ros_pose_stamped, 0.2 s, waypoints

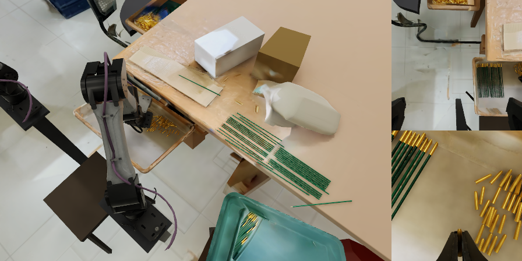R 277 -5 -157, 31 23 -92, 47 -88 -6, 4. L 282 343 317, 48 -1 -88, 1 -100 2, 90. Camera 12 -519 785, 35 29 -89, 64 -77 0
right_pose: {position: {x: 0.2771, y: -0.0049, z: -0.1568}, orientation: {x: -0.952, y: -0.234, z: -0.184, w: 0.074}}
right_gripper: {position: 0.0036}
left_pose: {position: {x: 0.2816, y: 0.3430, z: 0.3171}, orientation: {x: 0.968, y: 0.006, z: 0.249, w: 0.008}}
left_gripper: {position: 0.0895}

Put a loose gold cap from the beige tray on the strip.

right_pose: {position: {x: 0.2592, y: -0.0033, z: -0.1133}, orientation: {x: -0.951, y: -0.233, z: -0.187, w: 0.073}}
right_gripper: {position: 0.0000}
left_gripper: {position: 0.0896}
